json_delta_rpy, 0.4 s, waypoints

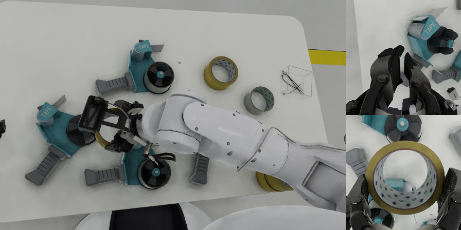R 315 157 117, 14 44 -89, 95 -31 0, 100. L 321 399 131, 40 -29 -87, 12 -92 36, 0. Camera 161 205 848, 24 -25 -94, -6 -97 24

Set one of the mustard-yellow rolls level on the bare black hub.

{"right": {"position": {"x": 16.8, "y": 76.5, "z": -10.3}, "rotation": {"roll": 0.4, "pitch": 0.1, "yaw": -2.0}, "grip": 0.49}, "left": {"position": {"x": -0.1, "y": 0.1, "z": -0.1}}}
